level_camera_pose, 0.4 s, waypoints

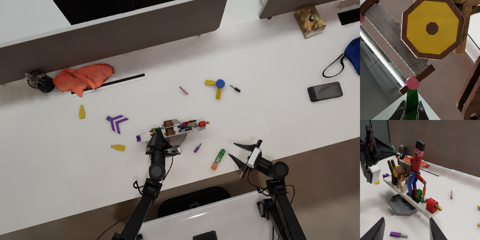R 218 1149 65, -87 6 48, 48 0 87, 46. L -89 1148 141, -1 16 99, -63 76 -13, 13. Camera 1353, 0 99 16, 100 0 0
R554787266413506548548500587046 L478787285499516599437576487013

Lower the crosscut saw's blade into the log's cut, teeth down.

R554787266413506548548500587047 L478788285499516599437576487000
